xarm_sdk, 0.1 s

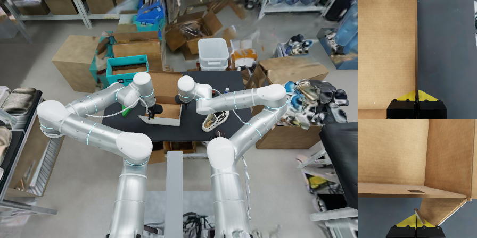R 770 -51 70, 34 -1 -94, 94 -4 34, 0. L 633 205 87, 0 0 -100, -99 13 0, 3. Camera -117 -18 1266, 53 2 -85, 0 -100 -2
right.set_servo_cartesian([770.2, -51.1, 70.2, 160.1, 0.0, 87.8])
right.set_gripper_position(0)
left.set_servo_cartesian([632.5, 205.5, 86.9, 179.8, -0.1, -97.4])
left.set_gripper_position(27)

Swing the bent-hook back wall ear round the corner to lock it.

right.set_servo_cartesian([768.1, -47.1, 71.1, 160.0, -0.1, 87.3])
left.set_servo_cartesian([631.3, 206.4, 84.9, 179.5, 0.0, -97.5])
left.set_gripper_position(0)
